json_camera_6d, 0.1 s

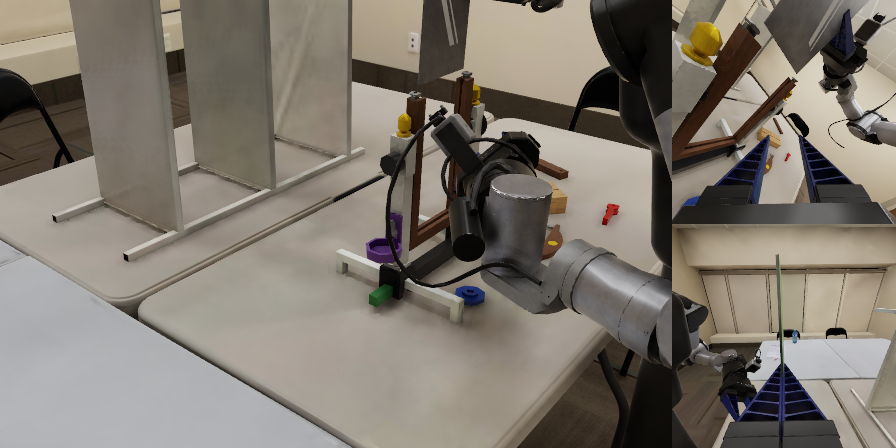R 184 -336 1073, -65 30 -70, -76 -30 57, 2. L 224 -112 1068, 7 -48 87, 70 -61 -39, 45. Camera 640, 0 -89 -45
{"right": {"position": [0.184, -0.336, 1.073], "rotation": [0.043, -0.905, -0.423, -0.762, -0.303, 0.572], "gripper": 0.002}, "left": {"position": [0.224, -0.112, 1.068], "rotation": [-0.716, -0.632, -0.297, 0.695, -0.605, -0.387], "gripper": 0.045}}

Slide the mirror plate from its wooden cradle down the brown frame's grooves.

{"right": {"position": [0.184, -0.333, 1.075], "rotation": [0.040, -0.906, -0.421, -0.762, -0.300, 0.574], "gripper": 0.000}, "left": {"position": [0.224, -0.112, 1.068], "rotation": [-0.716, -0.632, -0.297, 0.695, -0.606, -0.388], "gripper": 0.045}}
